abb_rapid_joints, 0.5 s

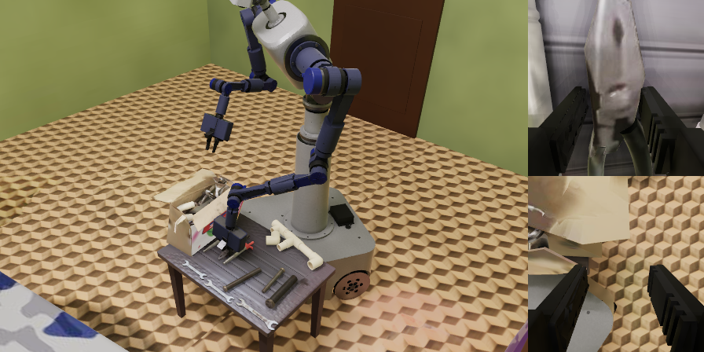R joints -71 75 64 -127 9 80 -4, 407 -168 290, 37 26 -89, 58 -82 0, 33. L joints 48 103 -71 -55 6 57 -60, 427 225 18, 11 -14 -98, 59 -79 18, 30. Base. Head 0 75. Camera 673 1685 1408, -22 -79 -56, -96 27 0
T_ROB_R: MoveAbsJ [-70.8,74.6,63.6,-127.0,8.7,79.6,-3.8], vmax, fine, tool0;
T_ROB_R: g_MoveTo 33.4;
T_ROB_L: MoveAbsJ [48.3,103.3,-70.6,-54.7,5.6,57.5,-59.9], vmax, fine, tool0;
T_ROB_L: g_MoveTo 29.6;
Set_base [0.0,0.0,0.0];
Set_head [0.0,74.9];

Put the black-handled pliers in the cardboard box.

T_ROB_R: g_MoveTo 33.6;
T_ROB_L: MoveAbsJ [49.3,104.0,-71.6,-56.7,7.3,58.8,-63.3], vmax, fine, tool0;
T_ROB_L: g_MoveTo 0.0;
Set_head [0.0,74.8];
